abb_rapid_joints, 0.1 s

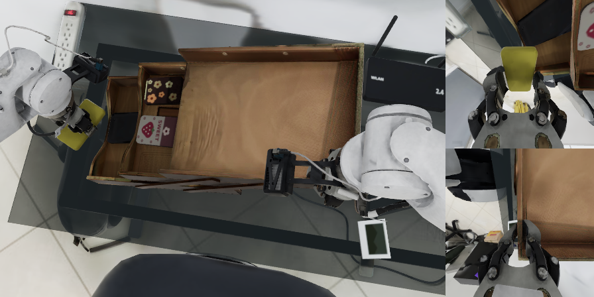R joints 36 -39 -24 -117 10 -29 73, 338 -155 324, -2 17 -98, 100 3 -1, 9. L joints 6 -32 8 -88 3 5 -68, 419 346 152, 1 0 -100, -41 -91 0, 55. Camera 191 -9 1068, 24 4 -97, 16 -99 0
T_ROB_R: MoveAbsJ [35.9,-39.1,-23.6,-116.7,9.7,-29.4,73.0], vmax, fine, tool0;
T_ROB_R: g_MoveTo 9.2;
T_ROB_L: MoveAbsJ [5.7,-31.9,7.9,-87.8,3.0,5.4,-68.5], vmax, fine, tool0;
T_ROB_L: g_MoveTo 54.7;

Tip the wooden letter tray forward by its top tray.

T_ROB_R: MoveAbsJ [35.5,-37.6,-23.8,-117.1,8.0,-30.6,71.8], vmax, fine, tool0;
T_ROB_R: g_MoveTo 0.0;
T_ROB_L: g_MoveTo 14.5;
